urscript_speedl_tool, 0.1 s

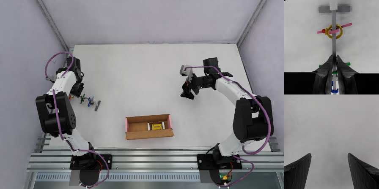R 184 846 511, -73 62 27, 34 0 94, 65. L -389 869 502, -48 87 12, 27 2 96, 6. Camera 946, -3 87 50, 100 4 0

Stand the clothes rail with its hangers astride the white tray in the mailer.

speedl(in_tool([0.000, 0.000, 0.000, 0.00, 0.00, 0.00]), a=5) # right
rq_move(59) # right
speedl(in_tool([0.033, -0.003, -0.053, 0.00, 0.00, 0.00]), a=5) # left
rq_move(255) # left
